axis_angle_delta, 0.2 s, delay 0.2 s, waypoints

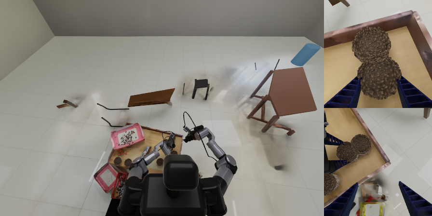R 500 -199 151, 35 35 -87, 70 -71 0, 82. L 493 -53 34, 54 -31 -78, -50 -87 0, 61. Camera -54 62 1333, 62 -1 -79, -1 -100 1

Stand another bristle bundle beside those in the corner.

right position: 0.0 0.0 0.0; rotation: 0.20 0.85 -0.49 0.1; gripper: 8.4
left position: -1.3 0.8 4.2; rotation: 0.95 -0.14 -0.29 0.5; gripper: 7.5
